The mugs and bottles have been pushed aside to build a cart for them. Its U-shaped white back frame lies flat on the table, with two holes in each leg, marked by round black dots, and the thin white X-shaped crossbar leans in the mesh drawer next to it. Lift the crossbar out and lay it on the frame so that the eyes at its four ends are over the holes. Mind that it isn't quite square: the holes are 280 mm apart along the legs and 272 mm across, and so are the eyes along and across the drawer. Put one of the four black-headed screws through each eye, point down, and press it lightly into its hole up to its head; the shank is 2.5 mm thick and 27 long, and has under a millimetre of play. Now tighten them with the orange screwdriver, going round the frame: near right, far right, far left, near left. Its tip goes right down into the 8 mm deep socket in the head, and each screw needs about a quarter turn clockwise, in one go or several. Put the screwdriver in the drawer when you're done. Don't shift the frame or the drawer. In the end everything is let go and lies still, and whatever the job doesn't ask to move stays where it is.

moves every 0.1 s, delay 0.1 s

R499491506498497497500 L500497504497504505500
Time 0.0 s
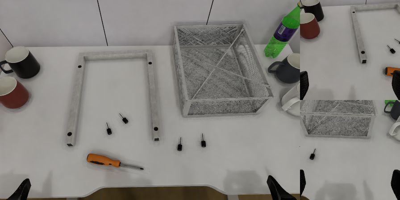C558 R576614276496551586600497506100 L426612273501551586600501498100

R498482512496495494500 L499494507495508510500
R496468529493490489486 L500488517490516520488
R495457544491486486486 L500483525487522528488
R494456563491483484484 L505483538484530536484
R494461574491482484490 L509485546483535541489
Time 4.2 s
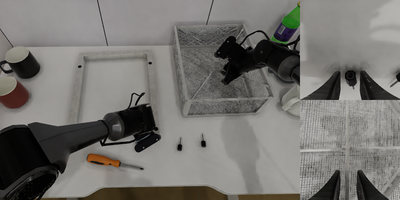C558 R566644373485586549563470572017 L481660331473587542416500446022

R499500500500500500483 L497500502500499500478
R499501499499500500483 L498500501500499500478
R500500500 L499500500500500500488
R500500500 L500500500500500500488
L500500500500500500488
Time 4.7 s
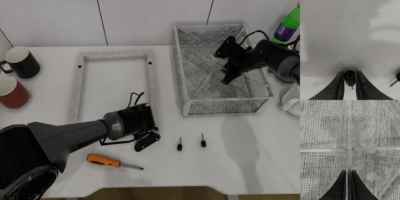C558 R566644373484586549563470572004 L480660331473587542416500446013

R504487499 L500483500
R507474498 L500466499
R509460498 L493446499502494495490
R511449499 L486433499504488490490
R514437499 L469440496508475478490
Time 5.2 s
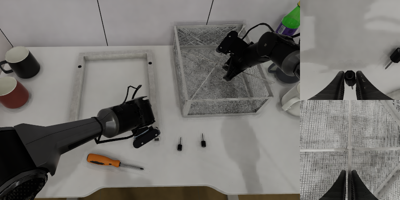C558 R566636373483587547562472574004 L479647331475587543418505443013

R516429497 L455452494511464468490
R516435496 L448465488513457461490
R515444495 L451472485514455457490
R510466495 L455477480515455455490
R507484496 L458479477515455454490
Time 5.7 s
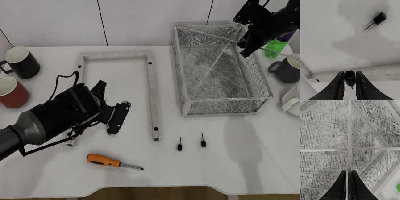C558 R571611374483586549562471573004 L457632326490586550475547415013

R505496497 L462483474514455453490
R505498499 L464486472514456452490
R505498500 L467491470514457451490
R505498500 L470494469515459450490
R505498500 L475498469515460449490
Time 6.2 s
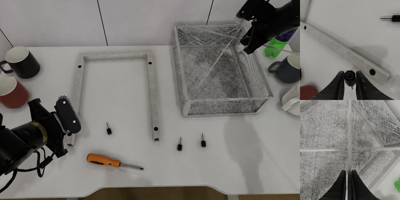C558 R571611373484586548562471573004 L439629313503574567559553438013

R503498500 L478500469516462448490
L483502474515467453490
L487503479514472457490
L493500486511480467490
L496499491509486476490
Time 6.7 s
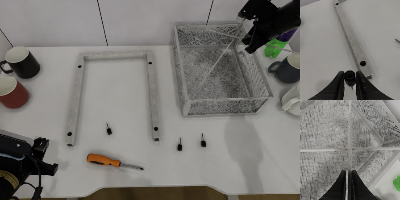C558 R572611373484586548562471573004 L431632301507555583598512484013

L500495497506493486490
L502494500504497492490
L503493502503499495490
L503493502503500497490
L502493502503500498490
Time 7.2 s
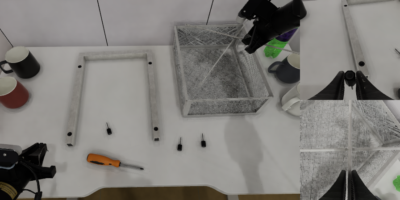C558 R572611373484586548562471573004 L430632299507552585600502491013

L502493502503500498490
L502494501502500498490
L502496501
L501497501
L500498501
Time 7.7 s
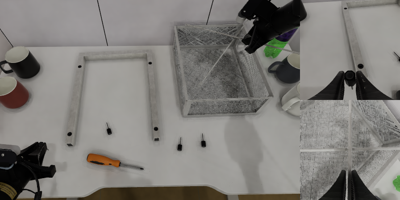C558 R572611373484586548562471573004 L430631300507551586600500492013

L500498501
L501498501
hold
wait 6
R486502497501500501497
R472503493501499503497
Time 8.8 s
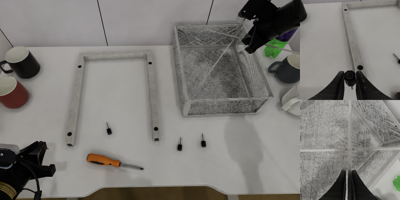C558 R572611373484586548563471572004 L430631300507550586600499492013

R450505489501499506497
R433505486501499509497
R423505484501499511497
R421506483501500511497
R422506483502500511497
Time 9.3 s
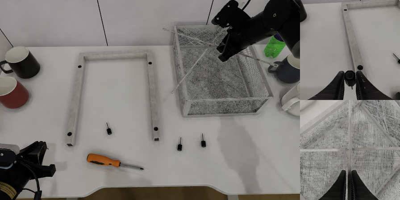C558 R546614366474585546564479574004 L430631300507550586600499492013

R422506483502500511497
R423505483502500512497
R423505483502500512497
R423505483502500512497
R423508483501500511497
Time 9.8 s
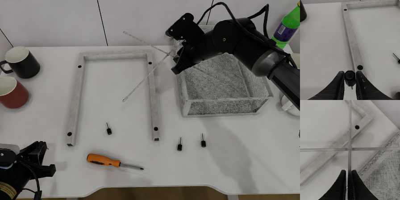C558 R514615357461579547566489574004 L430631300507550586600499492013

R422511484500500511497
R422512484500500511497
R425514486502500511497
R429517487502500511497
R449531492502500508497
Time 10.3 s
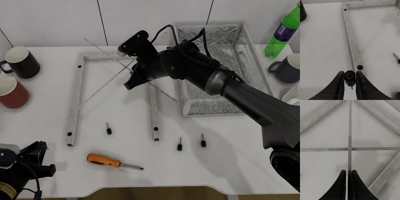C558 R483623348451574546567499574004 L430631300507550586600499492013

R469543497502500505497
R485552500502500503497
R494558502
R497554502
R498548503
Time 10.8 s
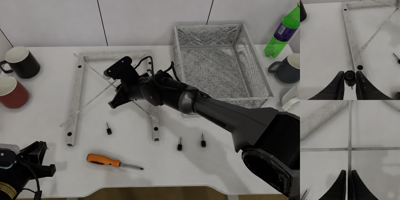C558 R475643347449573546567501574004 L430631300507550586600499492013

R498532502
R499521502
R500513502
R500511502
R500509502
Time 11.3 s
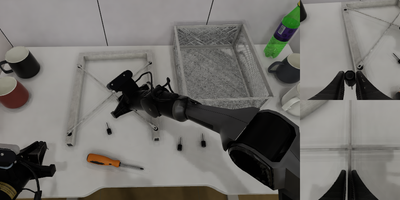C558 R475653347448572546567501574004 L430631300507550586600499492013

R501506501
R501504501
R501503501
R501503501
R501502501
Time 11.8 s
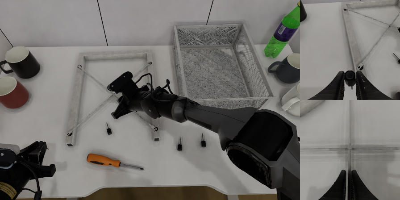C558 R475654347448572546567501574004 L430631300507550586600499492013

R501502501
hold
hold
hold
hold
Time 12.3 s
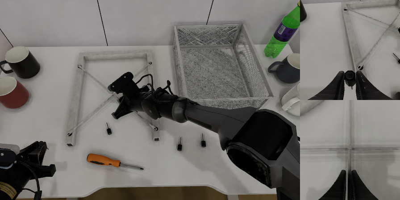C558 R475654347448571547567500574004 L430631300507550586600499492013

hold
R501498500
R502495501
R504494502
R505494503
R501496500
R498499497500499500497
R497500496
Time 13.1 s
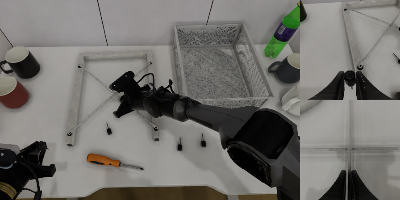C558 R476654348448571547567500574004 L430631300507550586600499492013

R498501497
R499501498
R499500498
R498500498
R498500497
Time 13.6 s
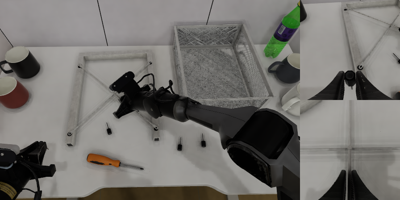C558 R476654348447571547566500575004 L430631300507550586600499492013

R498500498
hold
hold
R500500499500500500521
R499500499500500500521
R499500499500500500514
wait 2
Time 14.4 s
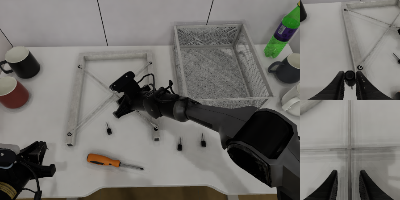C558 R476654348447571547567501574023 L430631300507550586600499492013

hold
R503482497 L508500508500503500490
R506465494 L517500516499507499490
R515453485503494492500 L522501531501508499490
R523450477507487485500 L522502543502507499490
